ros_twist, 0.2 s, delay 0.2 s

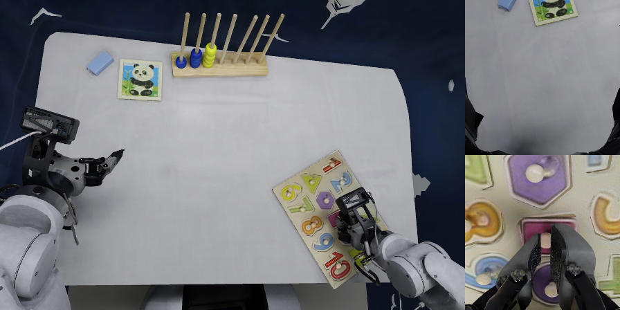R 297 -239 21, 43 16 -89, 36 -93 1, 7. L 458 345 212, 78 -23 -59, -28 -96 0, 120. Camera 290 205 846, 21 -20 -96, -5 -98 19

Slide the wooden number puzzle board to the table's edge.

right_twist: {linear: {x: -0.074, y: -0.087, z: -0.003}, angular: {x: -0.02, y: 0.01, z: -0.42}}
right_gripper: {position: 0.000}
left_twist: {linear: {x: 0.000, y: 0.000, z: 0.000}, angular: {x: 0.00, y: 0.00, z: 0.00}}
left_gripper: {position: 0.120}
